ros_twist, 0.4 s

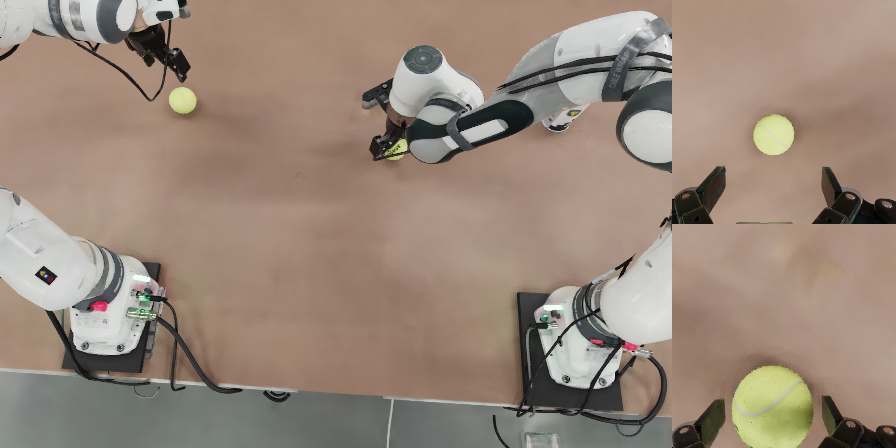R 393 -103 30, 0 0 -100, 60 -80 0, 85. L 484 452 157, 0 -2 -100, -40 -92 2, 85. Camera -160 24 1071, 31 1 -95, 7 -100 1

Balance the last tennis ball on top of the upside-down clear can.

right_twist: {linear: {x: 0.000, y: 0.001, z: 0.000}, angular: {x: 0.00, y: 0.00, z: -0.01}}
right_gripper: {position: 0.042}
left_twist: {linear: {x: 0.001, y: 0.001, z: -0.001}, angular: {x: 0.01, y: -0.01, z: -0.01}}
left_gripper: {position: 0.085}
